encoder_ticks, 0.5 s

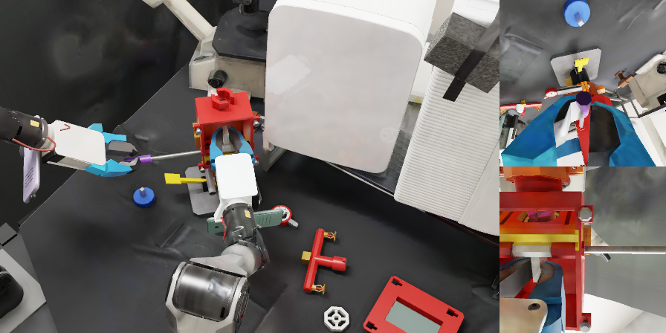R joints 20 100 -42 -35 -52 -22, 468 6 213, 71 70 -9, -70 71 -1, 10. L joints -4 66 -64 -18 59 7, 327 133 187, 61 -33 -72, 68 68 26, 11. Camera -191 -482 1119, 53 34 -78, 54 -84 0
2277,3181,1571,1645,1462,1792,10,2007,2794,1321,1843,2723,2125,11

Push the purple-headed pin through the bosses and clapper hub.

2277,3181,1571,1645,1462,1792,0,1970,2822,1297,1867,2709,2084,0
